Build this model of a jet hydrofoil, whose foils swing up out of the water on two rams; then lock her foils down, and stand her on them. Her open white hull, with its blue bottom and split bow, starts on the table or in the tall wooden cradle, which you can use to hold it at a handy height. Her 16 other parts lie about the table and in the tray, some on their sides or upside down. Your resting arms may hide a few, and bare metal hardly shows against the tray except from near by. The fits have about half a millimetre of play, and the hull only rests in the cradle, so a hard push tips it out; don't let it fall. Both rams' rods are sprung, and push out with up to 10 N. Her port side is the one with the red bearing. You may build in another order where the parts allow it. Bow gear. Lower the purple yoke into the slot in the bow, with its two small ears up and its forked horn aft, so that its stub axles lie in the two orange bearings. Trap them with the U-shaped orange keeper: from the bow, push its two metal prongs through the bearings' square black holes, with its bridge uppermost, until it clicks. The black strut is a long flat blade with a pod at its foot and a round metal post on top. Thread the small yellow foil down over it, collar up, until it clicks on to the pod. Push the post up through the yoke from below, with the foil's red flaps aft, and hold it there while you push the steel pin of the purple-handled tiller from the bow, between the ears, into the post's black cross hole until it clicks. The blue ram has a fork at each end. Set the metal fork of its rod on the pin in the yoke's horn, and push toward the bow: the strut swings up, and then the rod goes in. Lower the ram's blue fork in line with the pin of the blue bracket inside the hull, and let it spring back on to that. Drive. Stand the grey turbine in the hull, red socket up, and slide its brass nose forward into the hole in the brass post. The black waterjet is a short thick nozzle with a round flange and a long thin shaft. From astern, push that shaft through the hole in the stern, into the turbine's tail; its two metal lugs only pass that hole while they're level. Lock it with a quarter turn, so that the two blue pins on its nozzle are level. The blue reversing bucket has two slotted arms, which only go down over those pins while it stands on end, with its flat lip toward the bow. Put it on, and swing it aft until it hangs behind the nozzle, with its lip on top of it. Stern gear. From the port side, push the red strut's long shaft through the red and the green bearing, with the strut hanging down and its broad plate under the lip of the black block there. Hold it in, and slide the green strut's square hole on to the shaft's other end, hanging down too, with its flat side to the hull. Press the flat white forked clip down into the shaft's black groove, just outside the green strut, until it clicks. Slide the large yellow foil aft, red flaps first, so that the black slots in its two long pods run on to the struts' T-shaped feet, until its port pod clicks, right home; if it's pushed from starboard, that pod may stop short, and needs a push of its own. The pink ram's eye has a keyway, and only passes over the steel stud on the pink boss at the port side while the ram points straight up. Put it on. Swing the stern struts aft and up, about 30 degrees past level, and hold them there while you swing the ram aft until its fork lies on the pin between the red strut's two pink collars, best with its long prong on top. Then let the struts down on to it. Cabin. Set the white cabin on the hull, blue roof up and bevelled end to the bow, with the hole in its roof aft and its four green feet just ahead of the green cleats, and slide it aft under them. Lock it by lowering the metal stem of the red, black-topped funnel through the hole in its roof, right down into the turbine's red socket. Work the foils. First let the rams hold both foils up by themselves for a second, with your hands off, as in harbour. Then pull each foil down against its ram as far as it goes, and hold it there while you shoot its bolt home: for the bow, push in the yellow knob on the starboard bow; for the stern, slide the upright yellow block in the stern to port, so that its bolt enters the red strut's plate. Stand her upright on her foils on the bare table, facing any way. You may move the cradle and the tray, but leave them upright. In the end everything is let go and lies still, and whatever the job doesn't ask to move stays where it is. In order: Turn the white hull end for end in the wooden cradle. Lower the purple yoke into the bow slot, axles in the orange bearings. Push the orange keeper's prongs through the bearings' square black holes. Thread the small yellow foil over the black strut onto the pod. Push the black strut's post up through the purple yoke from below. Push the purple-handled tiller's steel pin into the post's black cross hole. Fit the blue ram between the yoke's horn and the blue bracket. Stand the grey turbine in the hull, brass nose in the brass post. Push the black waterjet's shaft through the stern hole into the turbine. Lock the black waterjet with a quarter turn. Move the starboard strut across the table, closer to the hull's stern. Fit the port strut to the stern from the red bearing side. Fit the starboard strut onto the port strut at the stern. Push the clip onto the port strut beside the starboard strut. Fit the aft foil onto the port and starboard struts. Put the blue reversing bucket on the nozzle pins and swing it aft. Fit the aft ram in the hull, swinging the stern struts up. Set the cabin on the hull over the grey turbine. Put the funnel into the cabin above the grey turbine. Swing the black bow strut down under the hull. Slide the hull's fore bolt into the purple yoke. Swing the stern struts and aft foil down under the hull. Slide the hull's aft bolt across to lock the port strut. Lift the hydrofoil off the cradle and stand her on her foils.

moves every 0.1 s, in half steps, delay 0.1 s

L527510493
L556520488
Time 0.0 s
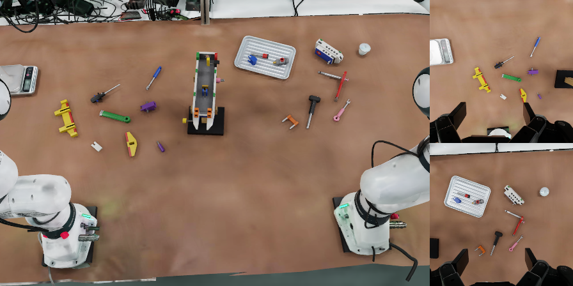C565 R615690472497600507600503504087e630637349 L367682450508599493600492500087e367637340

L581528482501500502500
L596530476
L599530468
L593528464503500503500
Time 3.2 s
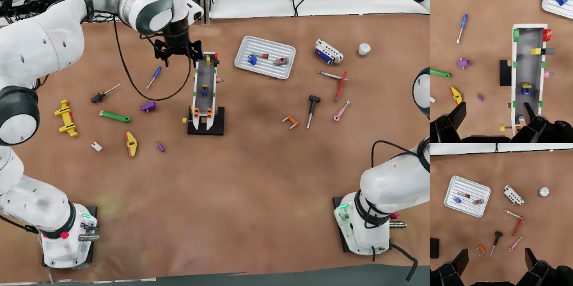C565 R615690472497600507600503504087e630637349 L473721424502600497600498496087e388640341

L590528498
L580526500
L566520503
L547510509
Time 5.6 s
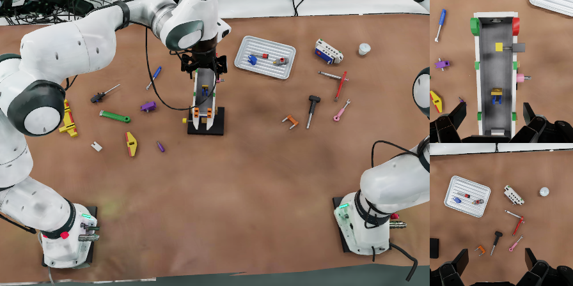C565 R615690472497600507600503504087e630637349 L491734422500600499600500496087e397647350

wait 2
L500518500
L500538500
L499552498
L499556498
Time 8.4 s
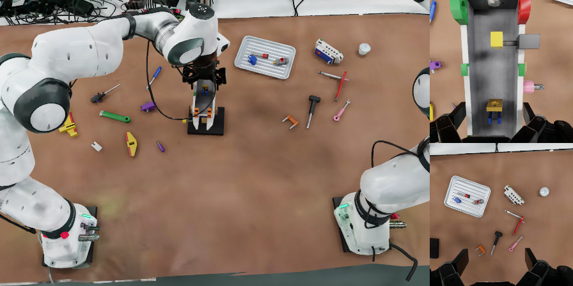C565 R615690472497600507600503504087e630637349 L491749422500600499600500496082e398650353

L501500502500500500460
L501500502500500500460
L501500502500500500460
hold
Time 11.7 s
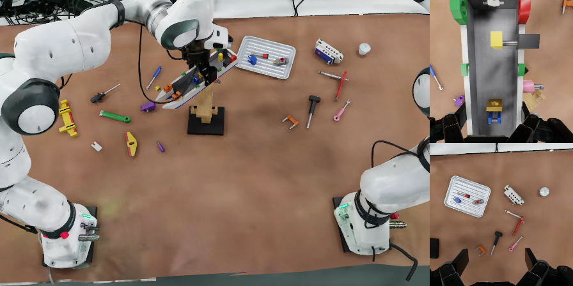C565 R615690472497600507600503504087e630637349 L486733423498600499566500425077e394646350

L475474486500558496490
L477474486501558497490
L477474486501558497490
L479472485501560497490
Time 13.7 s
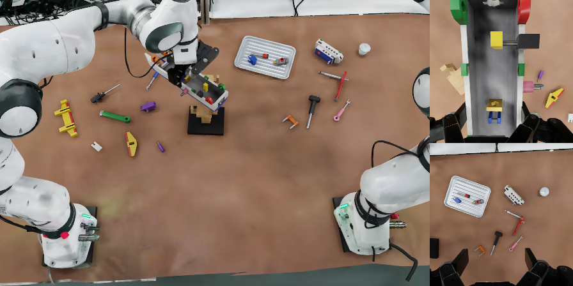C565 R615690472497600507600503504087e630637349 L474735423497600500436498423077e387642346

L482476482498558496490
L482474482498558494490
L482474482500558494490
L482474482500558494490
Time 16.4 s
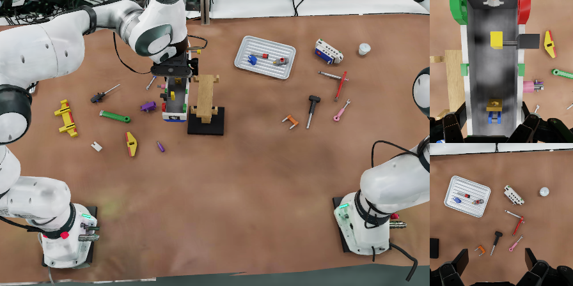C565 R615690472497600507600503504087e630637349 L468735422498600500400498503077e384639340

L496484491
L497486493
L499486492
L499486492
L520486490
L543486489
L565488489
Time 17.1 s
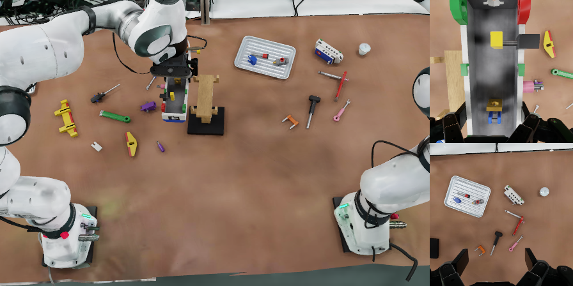C565 R615690472497600507600503504087e630637349 L468734421498600501400498503077e384639340

L581490491
L587492497
L590494502
L586498504
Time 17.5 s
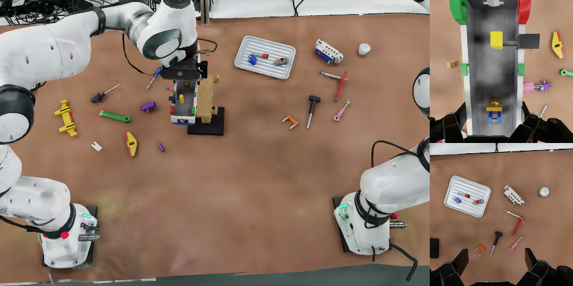C565 R615690472497600507600503504087e630637349 L477734419500600502400499505077e386640343

L580500504
L559498506496498500490
L542508507
L527514508
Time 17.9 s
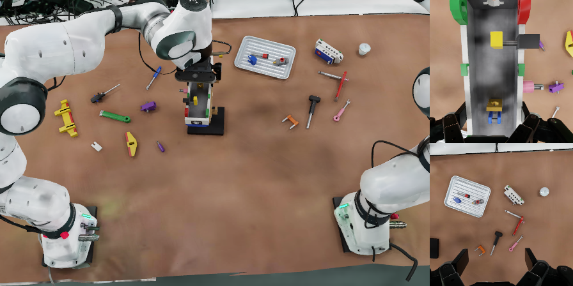C565 R615690472497600507600503504087e630637349 L488736418501600501400501505077e390644349

L518512508
L514512507
L514510507
L512506508
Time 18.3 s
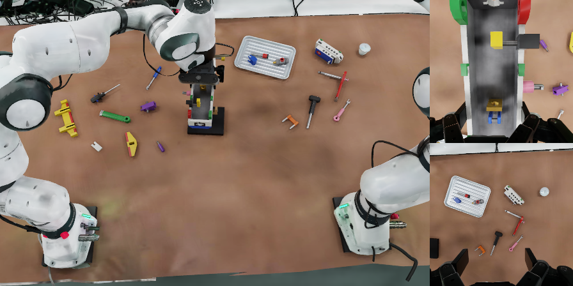C565 R615690472497600507600503504087e630637349 L489739418500600499400501505077e391646352

L513506510
L511508511
L510504509
L509506507
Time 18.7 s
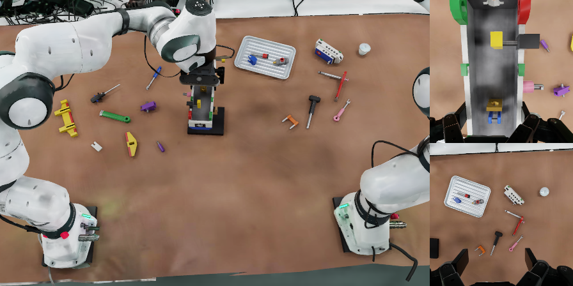C565 R615690472497600507600503504087e630637349 L490742418500600499400500505077e392647353

L509508507
L509504505
L509502505
L508498503
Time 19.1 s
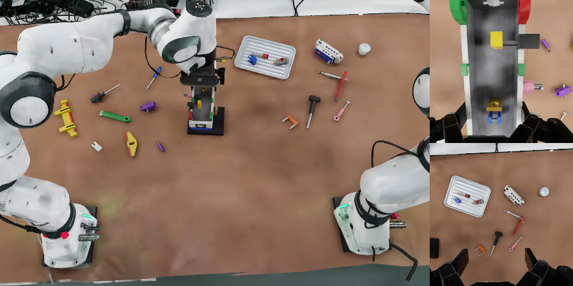C565 R615690472497600507600503504087e630637349 L490743419500600499400501505077e392648354

L506496504
L506494504
L506494504
L506494504
L506494504
L506494504
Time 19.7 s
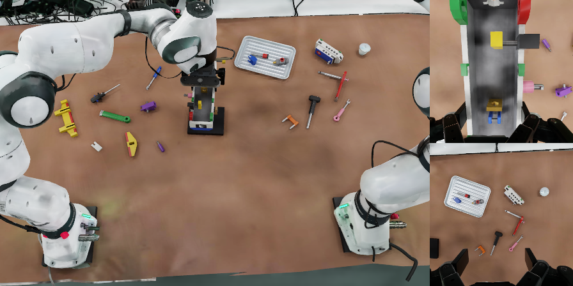C565 R615690472497600507600503504087e630637349 L490743419500600499400500505077e392648354

L504496505
L502498506
L500498506
L502498504
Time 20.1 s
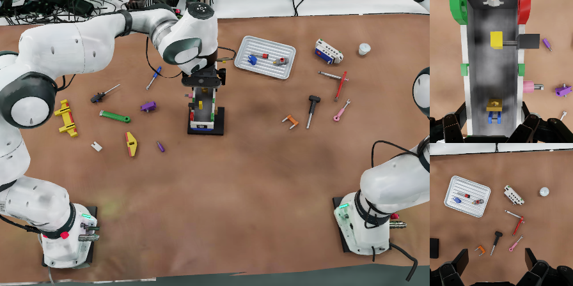C565 R615690472497600507600503504087e630637349 L491743419500600500400500505077e392648354

L502498504
L502498504
L502498504
L502498504
L502498504
L503498501
hold
L503500501
L503502501
L503502501
L503502501
L503502501
L503502501
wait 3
L502502499
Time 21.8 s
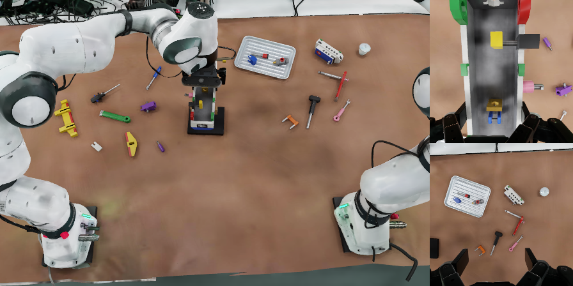C565 R615690472497600507600503504087e630637349 L491744419500600500400500504077e392648355

L500502500
L500504500
L500506500
L500506500
L500508500
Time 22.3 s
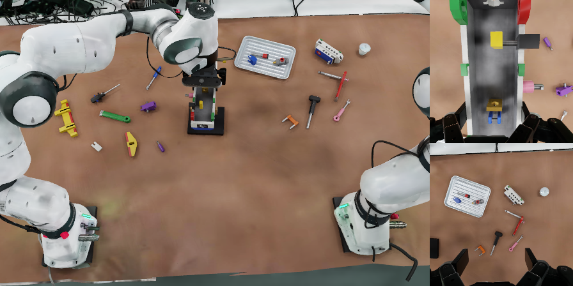C565 R615690472497600507600503504087e630637349 L491744420500600500400500504077e393649355

L500508500
L499508498
L499506498
L499506498
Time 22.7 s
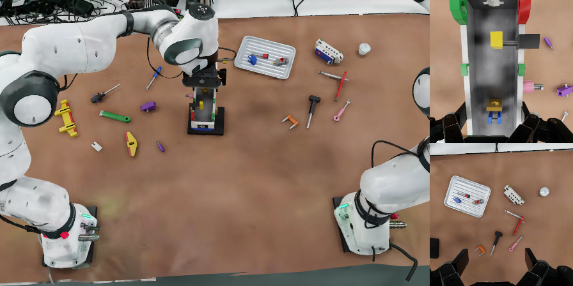C565 R615690472497600507600503504087e630637349 L491745420500600500400500504077e393649355

L497506499
L497508499
L497506497
L497504497
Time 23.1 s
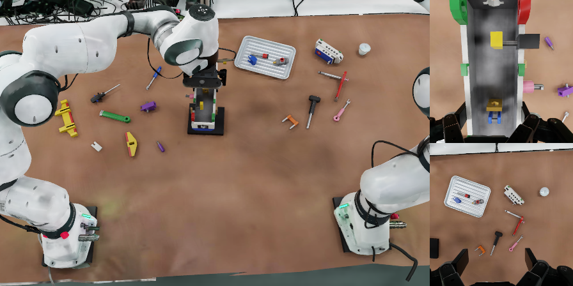C565 R615690472497600507600503504087e630637349 L492746420500600500400500504077e393649356

L497502497
L497502497
L497502497
L497502497
L497502497
L497502497
L497504497
L495508498
L495508498
L497510497
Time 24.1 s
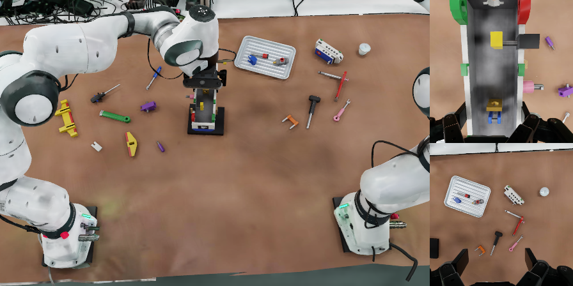C565 R615690472497600507600503504087e630637349 L492747420500600500400500504077e393649356

L497510497
L497514497
L497516497
L497518497
L497522497
L497524497
L497526497
L497530497
L497530497
L497530497
L497530497
L497530497
L497530497
L497530497
L497530497
L497530497
L498528494
L499526492
L498524490
L499524487
L499524487
L498524486
L498524486
L500524483
L499524481
L499524481
L499524481
L499524481
L499524481
L499524481
L499524481
L499524481
L499524481
L499524481
L499520481
L501518480
L500518478
L500518478
L499518477
L499518477
L498518475
L499518472
L499518472
L499518472
L499518472
L499518472
L499518472
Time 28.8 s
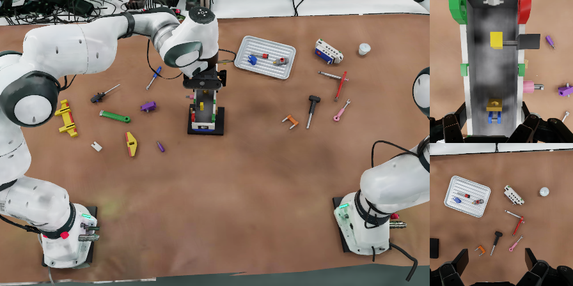C565 R615690472497600507600503504087e630637349 L492747420500600502400500504077e393649355

L499518472
L499518472
L499518472
L499514472
L500512474
L499512472
L499512470
L499512470
L500512468
L500512468
L499512466
L500512468
L500512468
L500512468
L500512468
L500512468
L499512470
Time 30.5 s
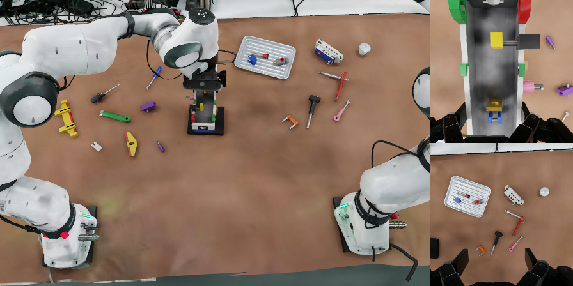C565 R615690472497600507600503504087e630637349 L491747419500600502400500504077e393649355

L499512472
L498512475
L500512478
L501512480
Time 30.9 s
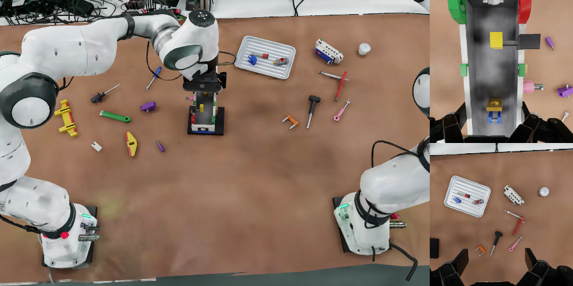C565 R615690472497600507600503504087e630637349 L491747418500600503400500504077e393648354

L501512480
L499512481
L500510483
L498508486
L497506488
L496506491
L497504493
L496502495
L495502498
L494500500
L494498502
L493498505
L492498507
L491498510
L492498512
L491498515
L491502515
L491504515
L491504515
L491504515
L491504515
L491504515
L491504515
L492504512
L495500509
L497494508
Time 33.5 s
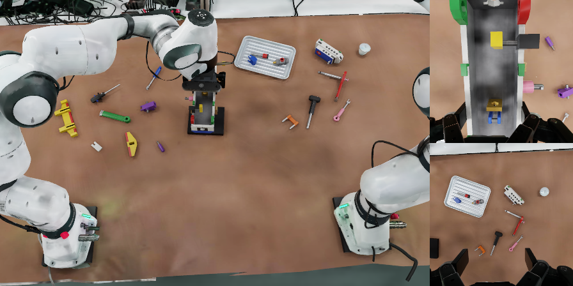C565 R615690472497600507600503504087e630637349 L491748419500600501400500504077e393649355

L496490506
L497490503
L497490503
L497490503498500501514
L497490503498500501510
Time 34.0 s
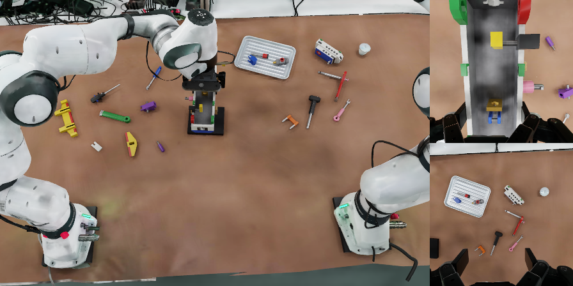C565 R615690472497600507600503504087e630637349 L491749419500600501400500504077e393649356

L497490503498500501510
L497490503498500501507
L497494499
L498498496
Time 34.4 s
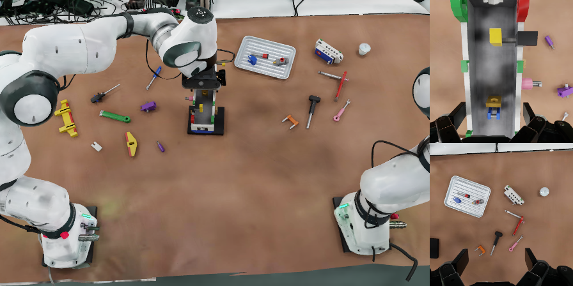C565 R615690472497600507600503504087e630637349 L490748420500600501400500503087e393649356

L500500496
L500502494
L500502496
L500502496
L500502496
L500502496
L500502496
L500454494
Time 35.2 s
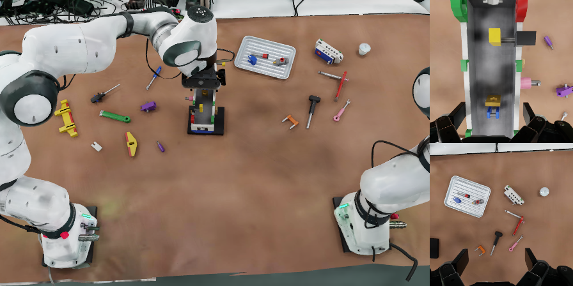C565 R615690472497600507600503504087e630637349 L490747420500600501400500503087e392649356

L498406494500498500500
L473392502501482497500
L445394509503466497500
L415430515501454497500
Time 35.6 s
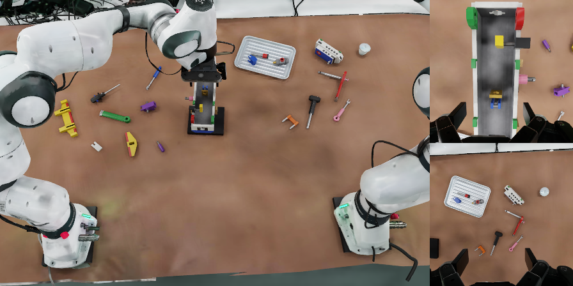C565 R615690472497600507600503504087e630637349 L490738421501600498400501500087e392648354

L399466517502446499500
L392496516501442502500
L393512513501438502500
L402520514502438499500
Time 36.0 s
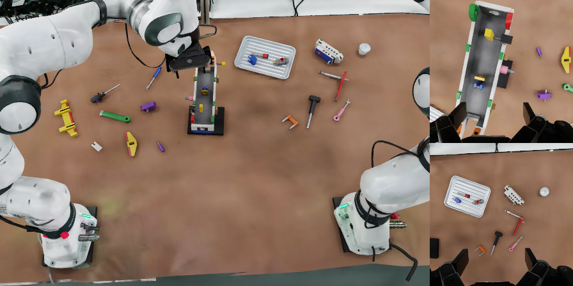C565 R615690472497600507600503504087e630637349 L477730425503600496403503477087e386643347

L408522514504436498500
L413530514504436498500
L415536513504436498500
L420546511504438498500
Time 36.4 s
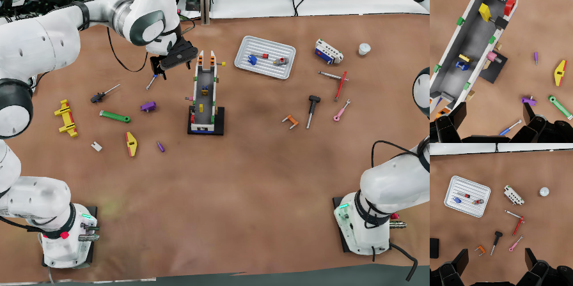C565 R615690472497600507600503504087e630637349 L465734428506600495414503450087e383640343

L422554510504438498500
L428564508502438499500
L432570508502436499500
L436574507502436499500
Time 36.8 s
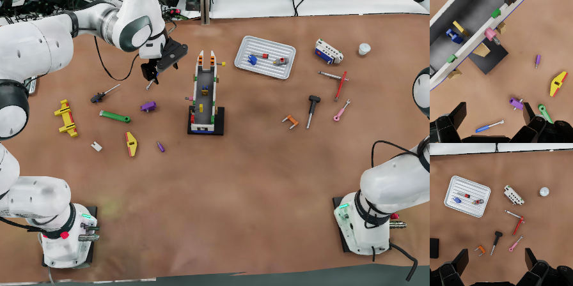C565 R615690472497600507600503504087e630637349 L455742431509600495431502427087e381639341

L438576508502436499500
L438576508502438499500
L441578509501438497500
L442580511501438497500
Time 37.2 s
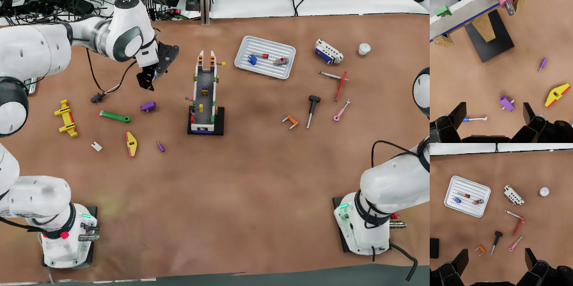C565 R615690472497600507600503504087e630637349 L446753432510599497455501411087e379639342

L444582510501438497500
L446584511498438496500
L448584510498438496500
L451582511500442496500
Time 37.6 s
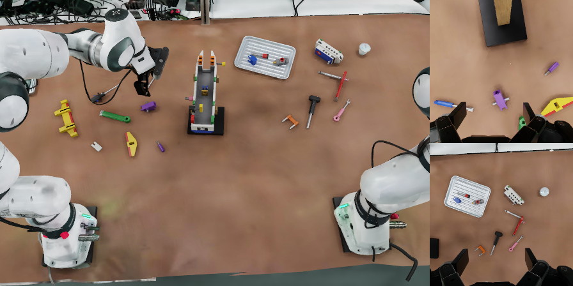C565 R615690472497600507600503504087e630637349 L438764434512599498483500402087e378640345

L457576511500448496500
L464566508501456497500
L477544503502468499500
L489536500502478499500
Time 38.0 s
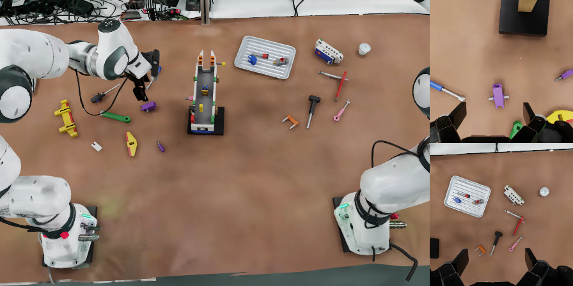C565 R615690472497600507600503504087e630637349 L432775436514599500506499400087e377642350

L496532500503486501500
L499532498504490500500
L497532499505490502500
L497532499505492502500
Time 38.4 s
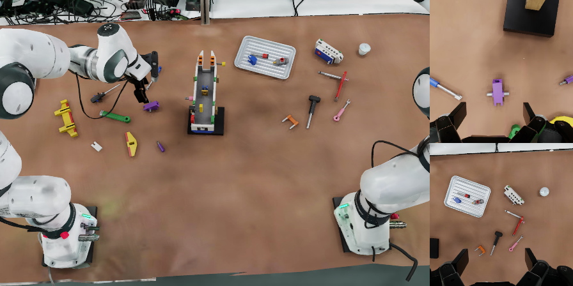C565 R615690472497600507600503504087e630637349 L431779436515599499511498401087e376643352

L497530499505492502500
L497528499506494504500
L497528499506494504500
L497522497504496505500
